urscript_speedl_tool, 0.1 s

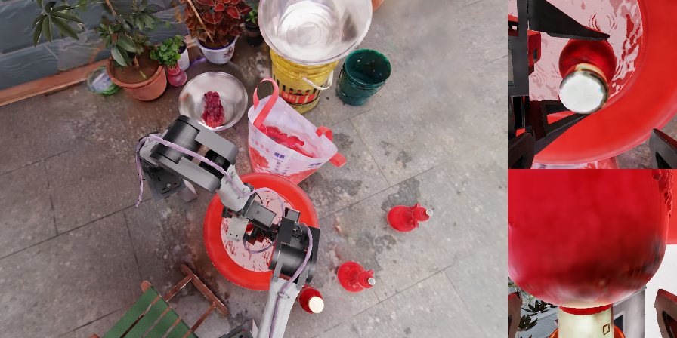R -33 969 119, -83 39 39, -42 0 -91, 89. L -35 878 129, 0 100 1, -97 -1 23, 77. Camera 1167, 0 95 32, 100 0 0

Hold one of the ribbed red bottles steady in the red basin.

speedl(in_tool([0.037, 0.001, 0.018, 0.00, 0.00, 0.00]), a=5) # right
rq_move(2) # right
speedl(in_tool([0.021, -0.007, 0.075, 0.00, 0.00, 0.00]), a=5) # left
rq_move(33) # left
